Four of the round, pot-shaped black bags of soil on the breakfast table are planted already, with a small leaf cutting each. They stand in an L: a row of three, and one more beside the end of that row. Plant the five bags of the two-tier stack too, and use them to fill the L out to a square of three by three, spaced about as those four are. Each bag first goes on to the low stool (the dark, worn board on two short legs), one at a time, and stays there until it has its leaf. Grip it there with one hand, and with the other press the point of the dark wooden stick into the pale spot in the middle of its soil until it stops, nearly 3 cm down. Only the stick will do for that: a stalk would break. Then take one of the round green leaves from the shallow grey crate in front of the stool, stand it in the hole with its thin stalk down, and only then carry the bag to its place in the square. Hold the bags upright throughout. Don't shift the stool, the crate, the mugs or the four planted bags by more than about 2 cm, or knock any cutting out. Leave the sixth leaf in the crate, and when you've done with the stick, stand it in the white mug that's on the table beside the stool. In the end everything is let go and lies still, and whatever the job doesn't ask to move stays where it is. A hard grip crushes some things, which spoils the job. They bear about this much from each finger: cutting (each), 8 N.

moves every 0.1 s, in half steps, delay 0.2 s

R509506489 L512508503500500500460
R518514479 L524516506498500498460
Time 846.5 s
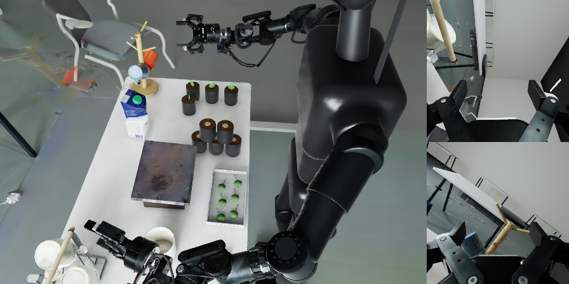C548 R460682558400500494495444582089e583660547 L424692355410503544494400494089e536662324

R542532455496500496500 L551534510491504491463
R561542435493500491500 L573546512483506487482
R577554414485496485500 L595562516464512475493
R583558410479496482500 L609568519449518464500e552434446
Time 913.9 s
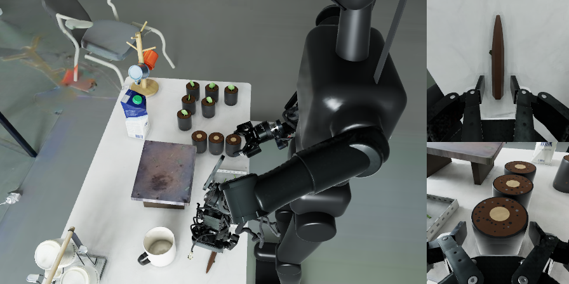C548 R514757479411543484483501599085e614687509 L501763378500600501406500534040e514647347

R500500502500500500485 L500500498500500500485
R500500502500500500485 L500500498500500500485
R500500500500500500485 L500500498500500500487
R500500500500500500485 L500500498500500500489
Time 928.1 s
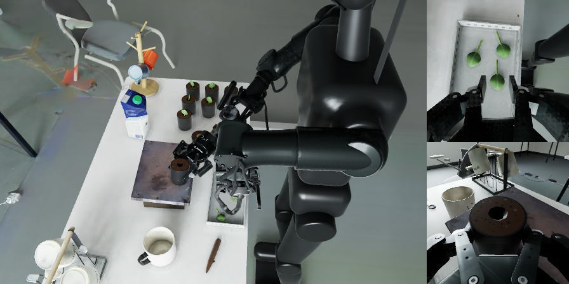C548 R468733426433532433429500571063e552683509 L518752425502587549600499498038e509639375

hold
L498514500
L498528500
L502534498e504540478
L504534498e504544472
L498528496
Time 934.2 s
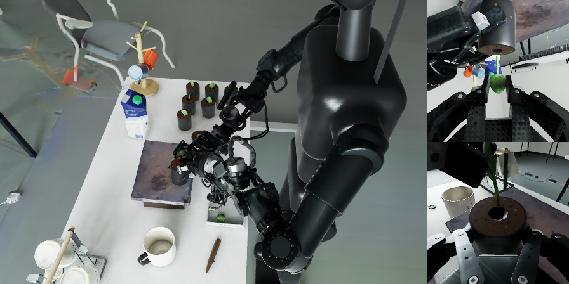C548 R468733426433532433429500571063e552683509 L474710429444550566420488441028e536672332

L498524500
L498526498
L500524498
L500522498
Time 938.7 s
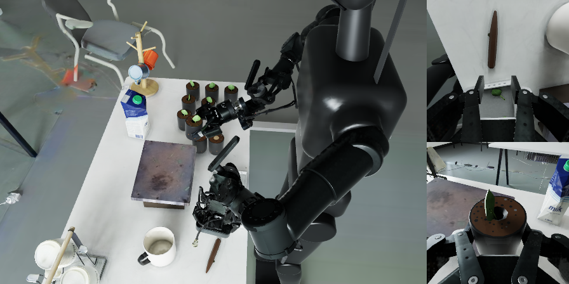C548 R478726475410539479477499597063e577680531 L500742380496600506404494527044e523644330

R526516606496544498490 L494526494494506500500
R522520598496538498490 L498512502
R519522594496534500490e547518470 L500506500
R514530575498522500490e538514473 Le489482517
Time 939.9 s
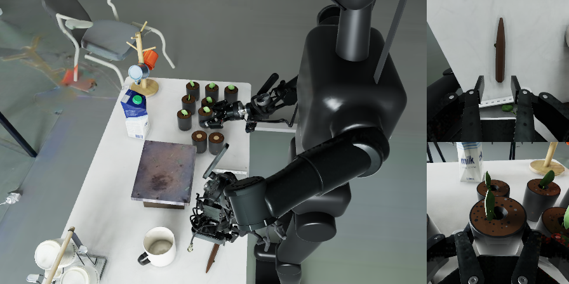C548 R487753514412544520522500598063e596690517 L502751378501600501406501534044e516641340

R489510493
R489498493
R493498491 Le495488510
R497496492 Le495490510
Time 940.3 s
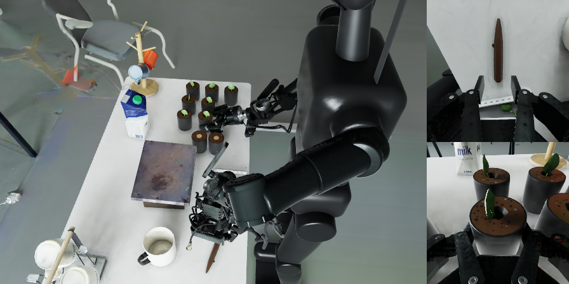C548 R487758515412543520522500598063e593692514 L501750378501600500406501534044e515639341

R496498494
R496498494
R496496494
R496498494
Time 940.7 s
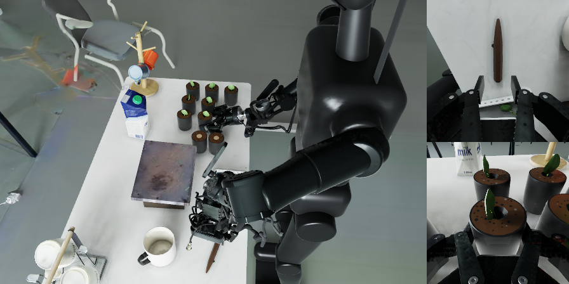C548 R487758515412543520522500598063e593692514 L501750378501600500406501534044e515638342

R496498494
R496498496
R498498498
hold
hold
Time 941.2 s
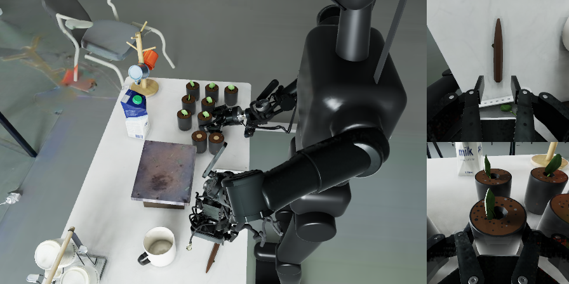C548 R486758514412543520522500598063e593692514 L501750378501600500406501534044e514638343

hold
R500498498500500500514
R500498498500500500509
R500498500500502500506
R502498502
R510492501
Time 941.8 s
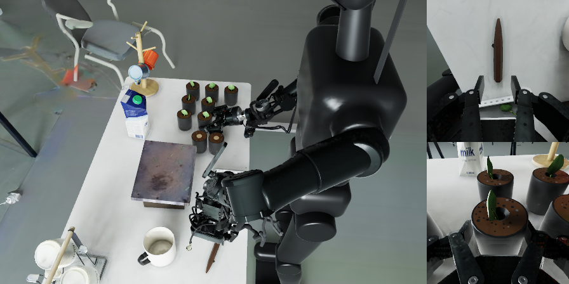C548 R486757513412543519522501598072e593692514 L501750378501600500406501534044e514638343

R518486499
R541472495
R557460490
R562452481500496500500e578478502
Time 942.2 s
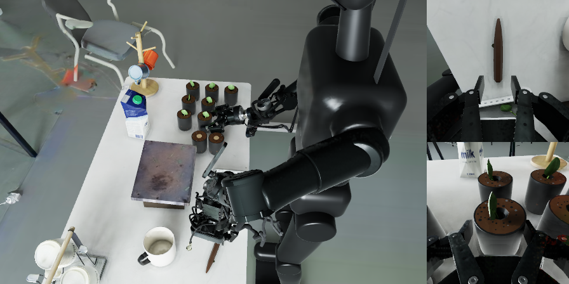C548 R489755513412543520522501597072e597691514 L501750378501600500406501534044e514638343

R558444477500492500500e581474496
R560452457500482498517
R561460437500470498517
R560482421500464500511
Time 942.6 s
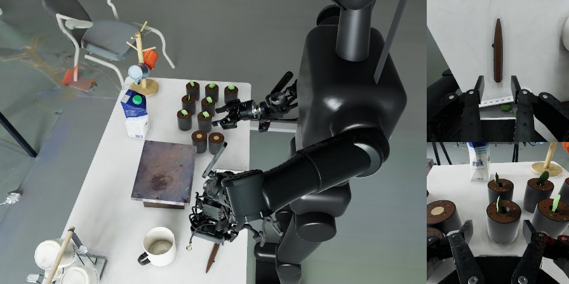C548 R500745507411542515517501599075e610686515 L501750378501600500406501534044e514638343

R557498412500462500500e531474513
R538522425500470498500e510494499
R516534445500480498500
R501534466502488500500
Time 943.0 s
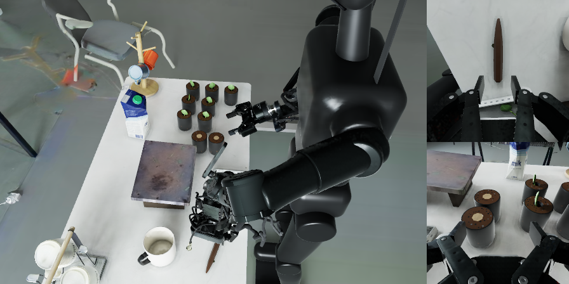C548 R511742491410542492492501600088e617680519 L501750378501600500406501534044e514638343

R494524479500492502500
R493512491
R496502498
hold
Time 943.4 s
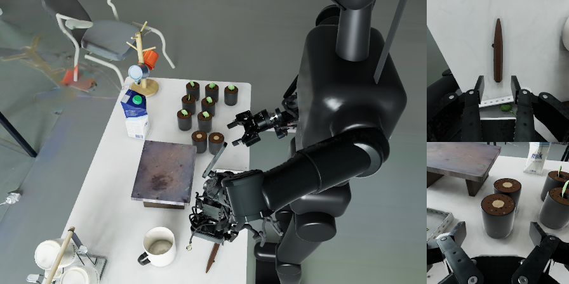C548 R512748484411543484483501598088e616682518 L501750378501600500406501534044e514638343

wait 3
R488506499 L500518500
R478514498 L500534500
R460528495 L502548496
R446536492 L502554498
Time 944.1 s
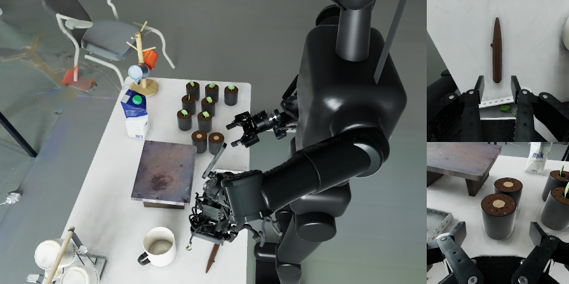C548 R511749483411543484483501598088e614684517 L501752378501600501406500534044e514640343

R447530490 L504546498
R455522490 L504534498
R466516493 L502518498
R472510496 L500508498
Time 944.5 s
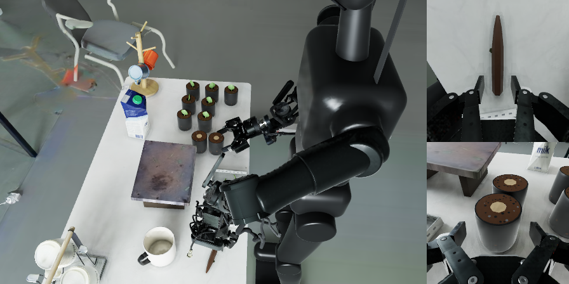C548 R502756482411543484483501598088e606689514 L501761378501600501406500534044e514646346

R484504499500500500493 L500502498500500500493
R494500500500502500493 L500502498500500500493
R500502502500502500485 L500500498500500500485
R500502502500500500485 L500500498500500500485
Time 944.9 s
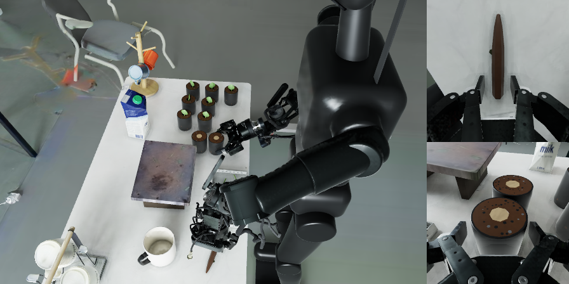C548 R497757481411542484483501598085e602691512 L501763378501600501406501534040e514648346

R500502502500500498485 L500500498500500500485
R500500502500500500485 L498500498500500500485
R500498502502500500485 L500500498500500500486
R500500502502500500485 L500500498500500500489
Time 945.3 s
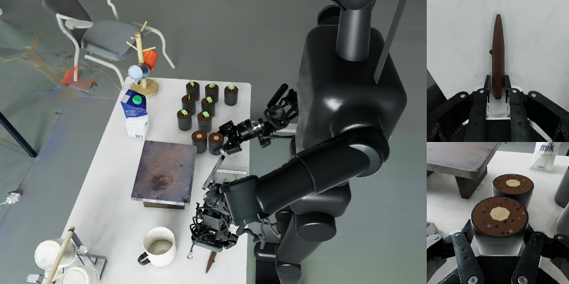C548 R497757481411543484483501599065e601691512 L501763378501600501406501534020e514648346

R500500500500500500493 L500500500500500500489
R500500500500500500493 L500500500500500500493
R500500500500500500493 L500500500500500500493
L500500500500500500493
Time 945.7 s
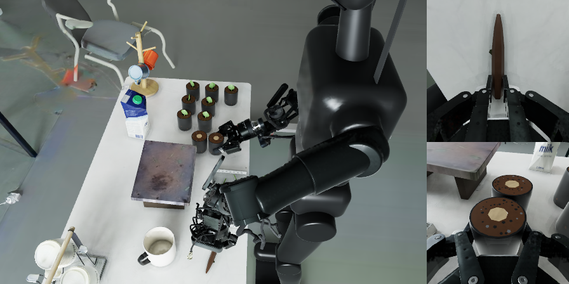C548 R497757481411543485483500599063e601691512 L501763378501600501406500534018e514648346

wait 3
R500488500
R500476500
R508454495 L500486500
R519442489500498500490 L500474500
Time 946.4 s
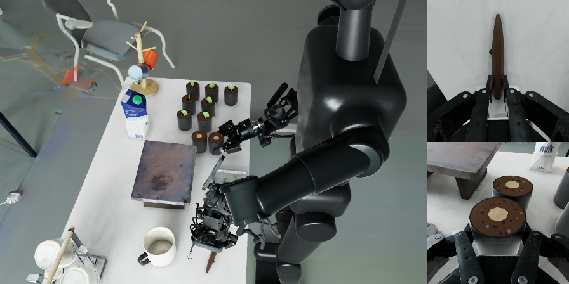C548 R497756481411543484483500599063e602691513 L501763378501600501406500534018e514647346

R521436468500492502490 L496448506
R518436453500488504490 L493428509502498502490
R500434426498480506490 L482416529513492513490
R483432408498472506490 L477410540521484520490
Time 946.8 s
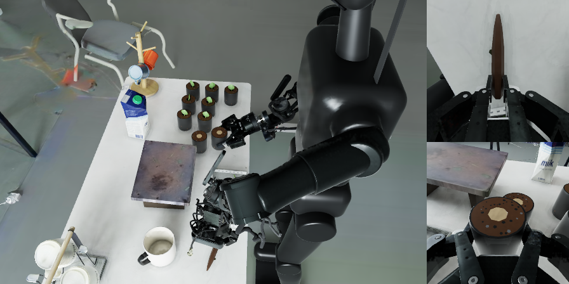C548 R500745477412543481480500598063e606688516 L501756378501600501406501534017e515643344

R460428395495466508490 L472406554536474527490
R447430389497464510490 L467402562551466536490e550470424
R435438388495464512490 L469404562563462535490e560486423
R429444386493462509490 L471402566570462532490
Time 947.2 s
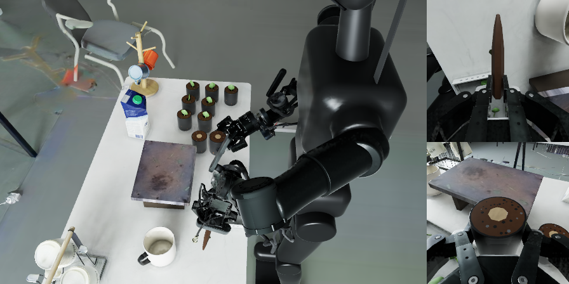C548 R497733458416540463460500592063e601689517 L496737389483596521404479519017e520635333

R422460399495466508490e377508484 L469404568574464524490
R417468405495468510490 L470408570577468520490
R420486427497476508490 L468412570581474514490
R422498446498484504490 L472416574583482511490
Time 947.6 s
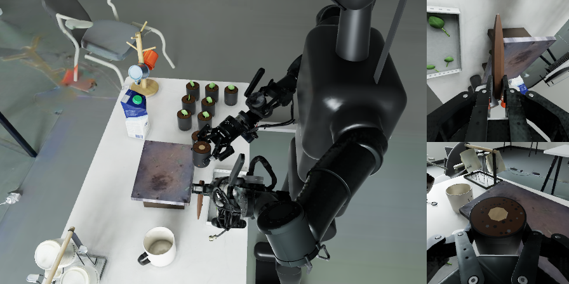C548 R483725437427535441438501578063e580691514 L488716404453567557412458477017e530636322

R441516465498492502490 L469428568576488508490
R454524478 L474438570570494506490e498586524
R477530488e463488485 L473448566552498502490e496576530
R491524491e472488496 L477460560538500499490
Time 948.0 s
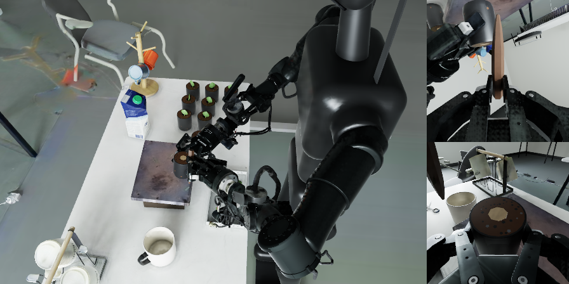C548 R470727427432532434430501572063e564690507 L481697419441522577420474446018e531647322

R496520496 L478476552524502500490
R494516500 L480496547514502501490
R498506494 L486508529506500500490
R500504496 L495514516
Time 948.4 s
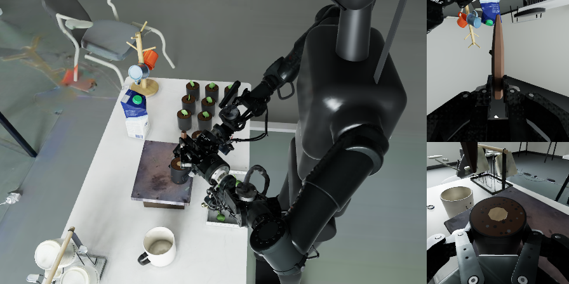C548 R467733426432532434430501572063e559689505 L476691430440502580420487441018e529658328

R502504498 L498512504e506518504
R502504498e492494505 L500506502e508512501
R502504498e492494505
R502506498
